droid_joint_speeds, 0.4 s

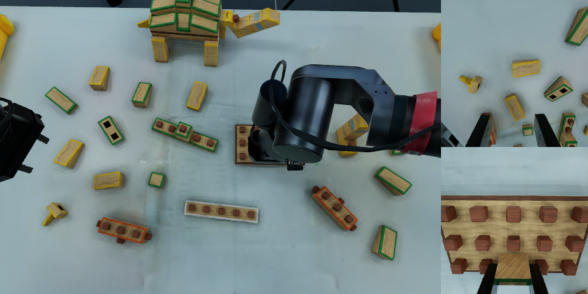R joints -71 -44 77 -93 -56 67 -17, 316 -116 40, 3 0 -100, 0 -100 0, 31. L joints -23 71 -13 -118 64 88 -18, 279 333 152, 0 0 -100, 94 -34 0, 47. Camera 154 0 623, 29 0 -96, 2 -100 1

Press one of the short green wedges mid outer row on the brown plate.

[0.00, 0.01, 0.00, 0.01, 0.00, 0.00, 0.00, 0.01, 0.00, 0.00, 0.00, 0.00, 0.00, 0.00, 0.00, 0.00]
